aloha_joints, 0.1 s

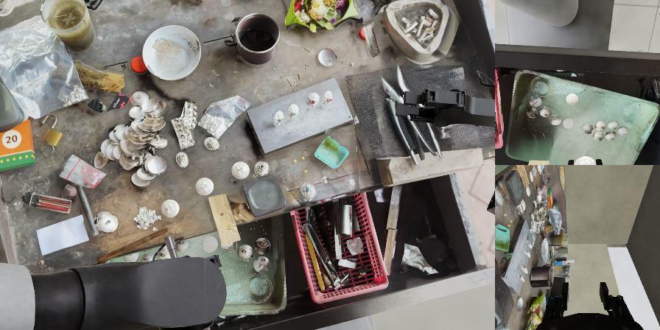R joints 6 53 -19 -70 -85 -65 -55, 403 -259 286, 37 93 0, 0 0 100, 41. L joints -102 29 135 -126 16 17 -52, 270 107 178, 18 -1 -98, -7 100 -2, 29. Camera 179 44 1116, 23 -6 -97, -26 -96 0
[-1.781, 0.502, 2.360, -2.202, 0.274, 0.298, -0.911, 0.41, 0.110, 0.927, -0.323, -1.226, -1.481, -1.136, -0.964, 0.58]

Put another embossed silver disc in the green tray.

[-1.666, 0.506, 2.378, -2.172, 0.369, 0.319, -0.914, 0.00, 0.110, 0.927, -0.323, -1.226, -1.481, -1.136, -0.964, 0.57]
